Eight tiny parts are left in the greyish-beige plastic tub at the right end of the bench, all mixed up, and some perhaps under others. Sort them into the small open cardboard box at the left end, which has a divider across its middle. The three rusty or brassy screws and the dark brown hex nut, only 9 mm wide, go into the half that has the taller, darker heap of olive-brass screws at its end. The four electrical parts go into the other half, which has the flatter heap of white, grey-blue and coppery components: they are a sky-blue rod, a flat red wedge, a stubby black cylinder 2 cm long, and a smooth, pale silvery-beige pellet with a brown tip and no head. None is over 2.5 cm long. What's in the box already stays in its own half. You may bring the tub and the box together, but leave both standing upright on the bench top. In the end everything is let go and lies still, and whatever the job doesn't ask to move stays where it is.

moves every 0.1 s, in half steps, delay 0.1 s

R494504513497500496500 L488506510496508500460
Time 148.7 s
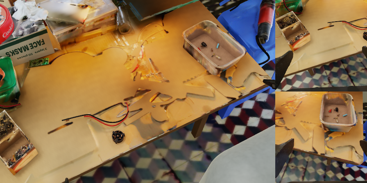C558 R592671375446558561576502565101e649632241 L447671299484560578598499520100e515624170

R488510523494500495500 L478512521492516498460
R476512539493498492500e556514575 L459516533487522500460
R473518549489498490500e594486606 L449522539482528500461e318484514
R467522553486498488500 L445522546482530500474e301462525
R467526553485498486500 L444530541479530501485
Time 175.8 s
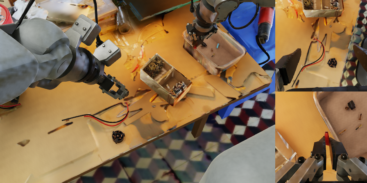C558 R546693416498598521599500511010e632592374 L486659356532588534572500431079e433538262

R452502435
R454500436
R454506436
R455512437e467530503
R457516438e467532503
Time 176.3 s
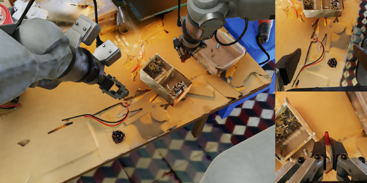C558 R535694401498598521599500511010e626596375 L486659356532588534572500431079e433538262

R469540455
R480562474
R495566484
R500556491
R501550498
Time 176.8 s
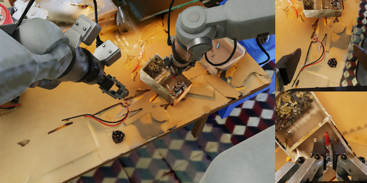C558 R529704393497598520599501512010e620603375 L486659356532588534572500431079e433538262

R502534501500500500514
R503518499499500497506
R497492501
R498478499
R497454501
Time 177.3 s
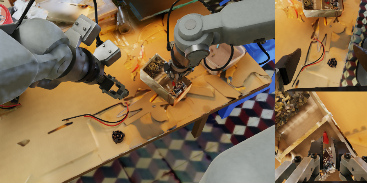C558 R530708393498598520599499512016e619605375 L486659356532588534572500431079e433538262

R500438500
R501428498
R507428495
R504456496
R498484499
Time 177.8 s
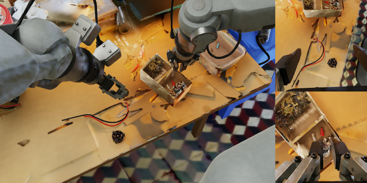C558 R531694392498598520599499512016e622599375 L486659356532588534572500431079e433538262

hold
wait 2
R521504520
R545504540
R541504539
R539502538
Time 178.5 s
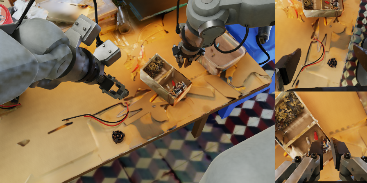C558 R536693396498598520599500512016e627597374 L486659356532588534572500431079e433538262

R545504543
R554504552
R551504550
R553504551
R555504550e539504481
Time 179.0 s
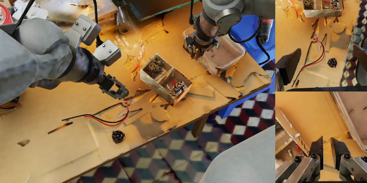C558 R547694407498598520599500513016e636596371 L486659356532588534572500431079e433538262

R554504549e537506480
R550506548
R548504547
R530502529
R524502523
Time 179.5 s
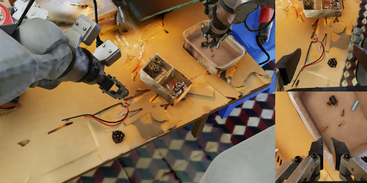C558 R559695417498598520599499512016e643595368 L486659356532588534572500431079e433538262

R521502524
R529502528
R521500522
R516500517
R512500515
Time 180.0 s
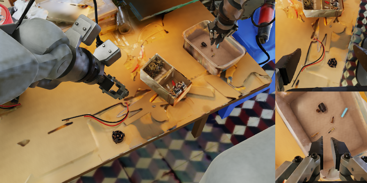C558 R564695422498598520599500512016e645595367 L486659356532588534572500431079e433538262

R512500515
R512500513
R512500513
R510500512
R508500511
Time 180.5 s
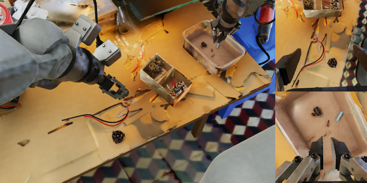C558 R567696424498598520599500512016e646594366 L486659356532588534572500431079e433538262

R505498507
R502498505
R500500504
R501500503
hold
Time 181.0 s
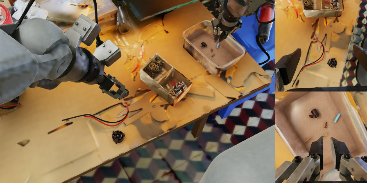C558 R568695425498598520599500512016e646595366 L486659356532588534572500431079e433538262

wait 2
R498526508
R497552514
R504574511
R505578512
R505552507
R506532501
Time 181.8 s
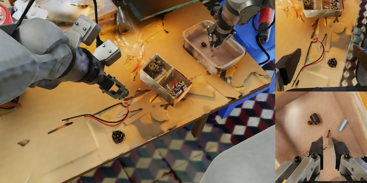C558 R567708429497598520599500513016e642599367 L486659356532588534572500431079e433538262

R504522502
R502522496
R502516496
R501510498500500500485
R501508498500500500485
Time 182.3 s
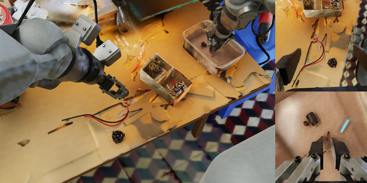C558 R567712429498598520599500512012e641600368 L486659356532588534572500431079e433538262

R501506498500500500492
R501506498e496486504
R501504498e495484506
R504504497
R504494497
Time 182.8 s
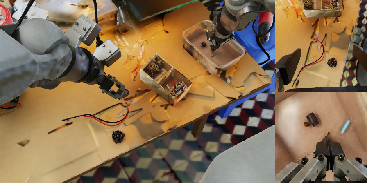C558 R567712429497598521599500512004e640598368 L486659356532588534572500431079e433538262

R502484496
R501456498
R495432502
R487412500
R481406493
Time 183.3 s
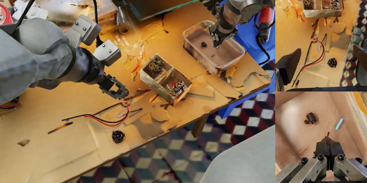C558 R568704428499598520599499512004e642596368 L486659356532588534572500431079e433538262

R482438495
R488476501
hold
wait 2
R477498484496490500497
R452498467494478499497
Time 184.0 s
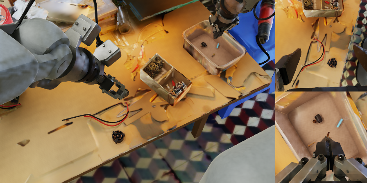C558 R565694427497598520599500513004e643592368 L486659356532588534572500431079e433538262

R435496460494472499497
R435496460494472499497
R446496469496476500497
R446498469494476499497
R442498464493474496497
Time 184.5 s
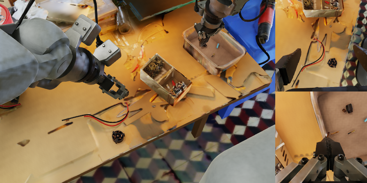C558 R551694418495599513594500535004e636592372 L486659356532588534572500431079e433538262

R444496469495478497497
R447496471496478498497e451460522
R447498467495474497497e429418529
R454496472496476496497
R459494479499478493497
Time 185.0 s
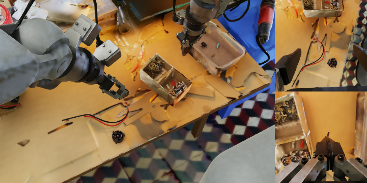C558 R536694408494600506584502555004e622583377 L486659356532588534572500431079e433538262

R453498474496476494497
R454496472496476494497e395408503
R463500484499478493497
R454506479499476493497
R457508478499478493497
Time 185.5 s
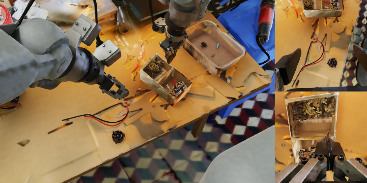C558 R523694399497600501571502571004e599565378 L486659356532588534572500431079e433538262

R473530491500484496497
R487556498500490496497
R493564492499494497497
R493556492
R499552502
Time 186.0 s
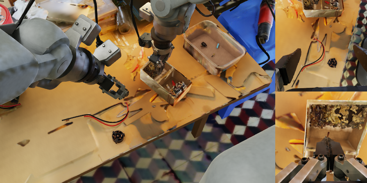C558 R517704395500600500562500579004e582565377 L486659356532588534572500431079e433538262

R501534503500500500514
R502514501500500500509e484500496
R498488504500500500506e489480495
R500472504
R500450504
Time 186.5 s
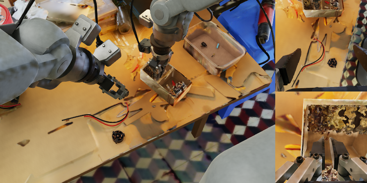C558 R517709395500600499562501579012e580567376 L486659356532588534572500431079e433538262

R504434502
R513426502
R523428498
R521458499
R511486501
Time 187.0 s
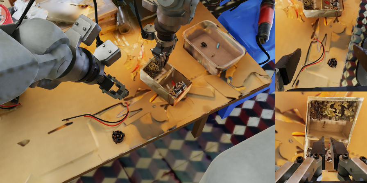C558 R519694396500600499562500579012e583556374 L486659356532588534572500431079e433538262

R504500497
hold
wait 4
R512500508500488500500
R525502517500476500500
R540502527502468496500
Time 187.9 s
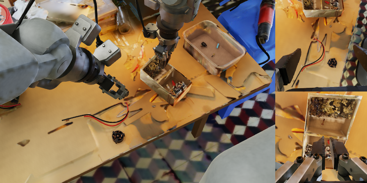C558 R521693396500600499557501582012e583553373 L486659356532588534572500431079e433538262

R541502530502466496500e491484491
R538500531501466498500
R539500533501466498500
R540502531501466498500e494490495
R538502531501466498500e484488492
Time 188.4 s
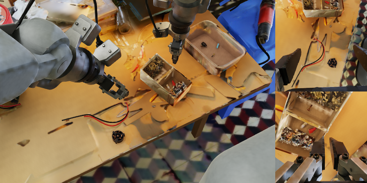C558 R531694401502600499528501596012e583550372 L486659356532588534572500431079e433538262

R542500532502464496500
R541500534501464498500
R538502531501466498500
R540502531501466498500
R538502531501464498500
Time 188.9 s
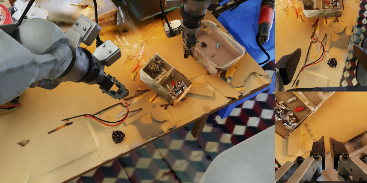C558 R540694408504600500494501600012e582548371 L486659356532588534572500431079e433538262

R540500531501466498500
R540500531501466498500e534510513
R540502531501466498500e542512514
R529504523500470500500
R522504518500472500500
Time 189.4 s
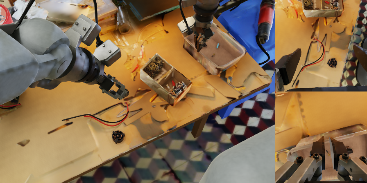C558 R550695415506600502463501593012e586549373 L486659356532588534572500431079e433538262

R523502516501478498500
R517502511501488498500e523506507
R513502509502490501500e528508507
R507502508501490503500
R508502506500490500500
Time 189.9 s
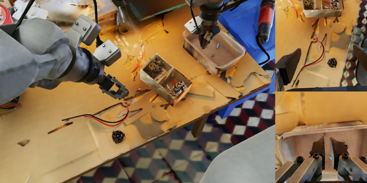C558 R555695418506600503449500586012e590550374 L486659356532588534572500431079e433538262

R512500508500490500500
R512500511500490500500
R512502511500490500500
R511500510501492498500e516506504
R508502506e516506504
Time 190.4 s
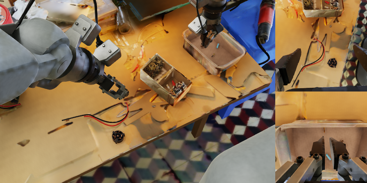C558 R557695419506600504441501581012e590550374 L486659356532588534572500431079e433538262

hold
hold
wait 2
R500526500
R501554498
R504572496
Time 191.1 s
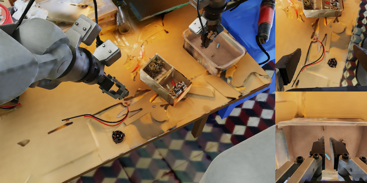C558 R558698420506600504440500580012e592553375 L486659356532588534572500431079e433538262

R502576496e503562517
R498546499e508542511
R496526498
R496516504
R499518502
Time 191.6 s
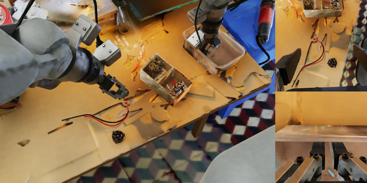C558 R558711419506600504440501580012e591563378 L486659356532588534572500431079e433538262

R498514499
R496508503501498503488
R495506502501498503488
R499504497500500500495
R499504497
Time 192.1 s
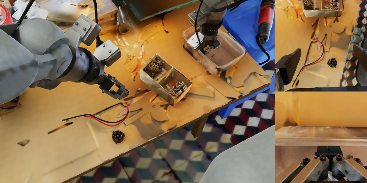C558 R558713420506600504440500580001e591565378 L486659356532588534572500431079e433538262

R499502497
hold
R499492497
R499482497
R501454498
R501432503e531454491
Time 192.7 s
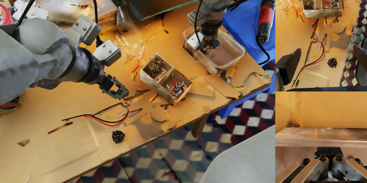C558 R558711419506600504440501580001e592563377 L486659356532588534572500431079e433538262

R495414502e538444488
R483408494
R482438495
R493476501
hold
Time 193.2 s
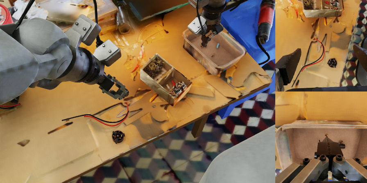C558 R556694418506600504440500580001e596552375 L486659356532588534572500431079e433538262

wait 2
R475496487500496500500
R446496473500492500500
R442496473500492500500
R444498474501492498500
R443498471501492498500
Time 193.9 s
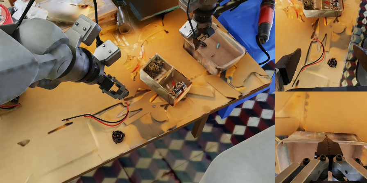C558 R548694414506600505437500578001e592552375 L486659356532588534572500431079e433538262

R427496463502490501500e477512502
R454498477500494500500e497516505
R451502473500492500500
R443504476503492499500
R425502467502490501500
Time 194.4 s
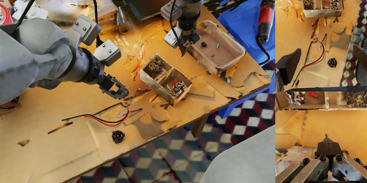C558 R536694408507600506432501573001e587555375 L486659356532588534572500431079e433538262

R450502479500494500500e489522504
R462522486500494500500e495540511
R459544484500496500500
R459548479500494500500
R474546489e489550508
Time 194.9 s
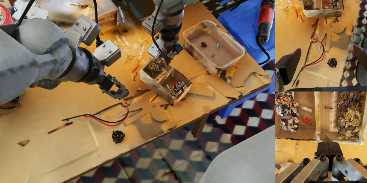C558 R524700402508599506428501569001e580562375 L486659356532588534572500431079e433538262

R492550503e507556513
R498534499500502500514
R497512501500502500514
R496476504502500501512
R496454503
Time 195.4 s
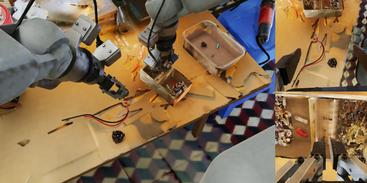C558 R522707401508599507427501569012e580569376 L486659356532588534572500431079e433538262

R509426513e545462505
R521412524e561458504
R512442520
R497476505
R496498496
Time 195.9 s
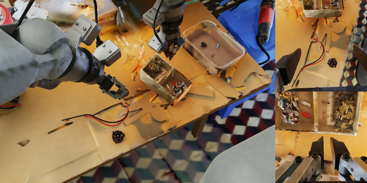C558 R525693404508599508427500569014e587562377 L486659356532588534572500431079e433538262

hold
R497498501
R497496501
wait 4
R527502513
R554504527
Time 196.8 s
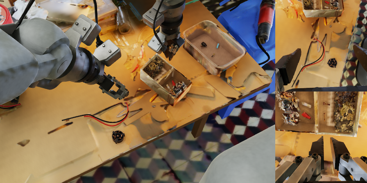C558 R525693404507599507427500568014e588562377 L486659356532588534572500431079e433538262

R554504527
R551504523
R556504526
R569506532e558508505
R567506532e559510503
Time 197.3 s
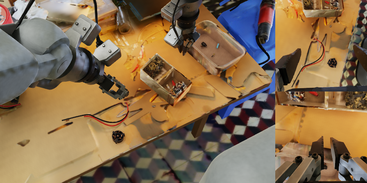C558 R539693411508599508427500568014e597561377 L486659356532588534572500431079e433538262

R563506525
R563506525
R569506528
R565506531
R562504529
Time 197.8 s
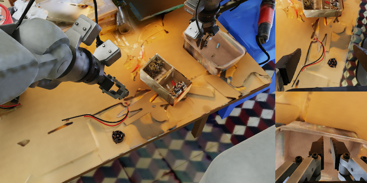C558 R554694418507599507426500568014e608562378 L486659356532588534572500431079e433538262

R539502520e535510497
R533502519e530512497
R529504514
R533504514
R530504511
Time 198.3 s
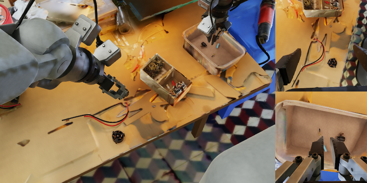C558 R563695422507599508427500568014e615564377 L486659356532588534572500431079e433538262

R524504510
R520502510
R518502509
R518502509
R516502508
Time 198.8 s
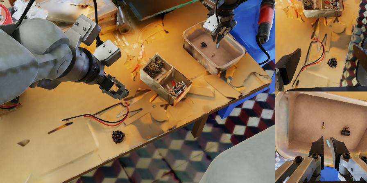C558 R567695424507599507427500568014e617564377 L486659356532588534572500431079e433538262

R516502508
R514502507
R511502505
R507500504
R505500503
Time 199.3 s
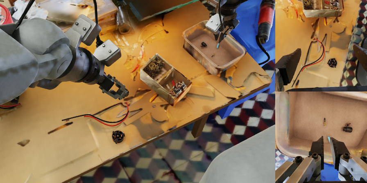C558 R569695425507599507427500568014e618564376 L486659356532588534572500431079e433538262

R505502503
R504502500
hold
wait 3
R498526499
R496552498
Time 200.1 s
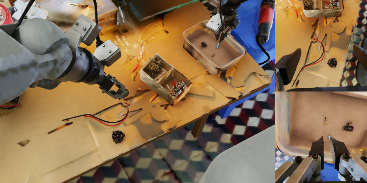C558 R570696425507599508427500568014e618565377 L486659356532588534572500431079e433538262

R498572495
R497576496
R497548496e495540506
R497526496e501526503
R495516502
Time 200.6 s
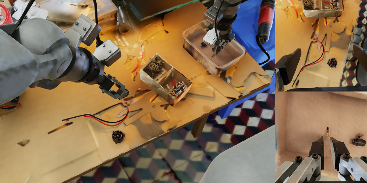C558 R570710425508599508427501568014e615573378 L486659356532588534572500431079e433538262

R497516501
R496512500
R496506500499500502486
R496504500499500502486
R496504498499500502492
